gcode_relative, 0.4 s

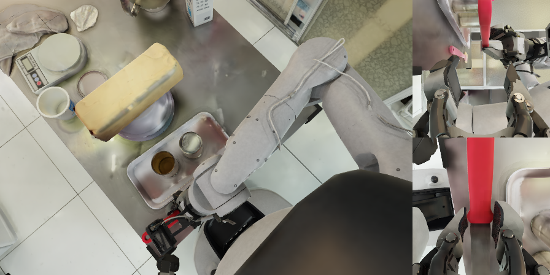R 235 94 94, 6 53 -85, 99 -12 -1, 32. L 169 192 86, 68 -73 0, 0 0 100, 54. Camera 229 -2 796, 16 -15 -98, -68 -74 0

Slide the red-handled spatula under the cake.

T1 G91 G1 X0.0 Y0.4 Z-0.1 A0.0 B0.0 C0.0 S0.0
T2 G91 G1 X37.7 Y-24.8 Z1.6 A0.0 B0.1 C0.0 S53.6
